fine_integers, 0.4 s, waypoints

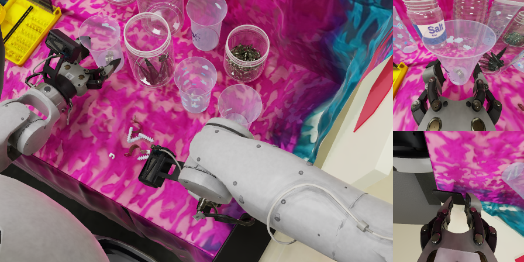R 289 -132 115, 0 1 -100, 100 8 0, 27. L 463 233 55, 97 -13 -21, -13 -99 0, 69. Camera 136 -182 946, 28 15 -95, 48 -88 0
28886,-13216,11548,-21246,-23111,-105,2730,46266,23335,5489,23712,-1534,19253,6945

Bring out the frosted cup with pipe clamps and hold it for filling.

28905,-13232,11549,-21234,-23126,-129,2836,45689,23251,5912,23708,-1624,19247,2822
